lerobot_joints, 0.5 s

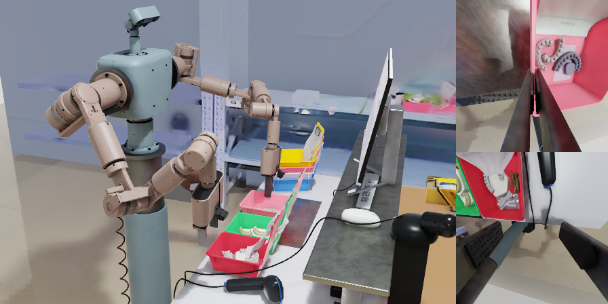R joints -53 72 99 -93 29 139 1, 429 -379 176, -9 21 -97, -1 -98 -21, 81. L joints 14 79 3 -76 -84 70 -65, 471 143 86, 0 -21 -98, -1 -98 21, 1. Camera 941 -1619 924, -32 88 -34, 94 34 0
{"right_j1.pos": -52.9, "right_j2.pos": 71.5, "right_j3.pos": 99.5, "right_j4.pos": -93.3, "right_j5.pos": 28.9, "right_j6.pos": 139.1, "right_j7.pos": 1.3, "right_grip.pos": 99, "left_j1.pos": 13.7, "left_j2.pos": 79.2, "left_j3.pos": 3.0, "left_j4.pos": -75.7, "left_j5.pos": -83.7, "left_j6.pos": 70.4, "left_j7.pos": -64.8, "left_grip.pos": 2}

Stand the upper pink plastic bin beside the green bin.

{"right_j1.pos": -52.9, "right_j2.pos": 71.5, "right_j3.pos": 99.5, "right_j4.pos": -93.3, "right_j5.pos": 28.9, "right_j6.pos": 139.1, "right_j7.pos": 1.3, "right_grip.pos": 100, "left_j1.pos": 14.8, "left_j2.pos": 79.7, "left_j3.pos": 3.6, "left_j4.pos": -74.1, "left_j5.pos": -83.3, "left_j6.pos": 69.3, "left_j7.pos": -64.1, "left_grip.pos": 0}
